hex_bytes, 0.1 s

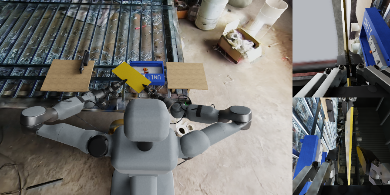R 5 947 657, -74 1 68, -1 -100 0, 35. L -122 945 710, 80 0 60, 0 100 1, 3. Camera 1206, 2 86 51, 100 -3 0

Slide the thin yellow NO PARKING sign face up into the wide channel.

8008008007FA7FF7EAFFF800800800800800800FFF
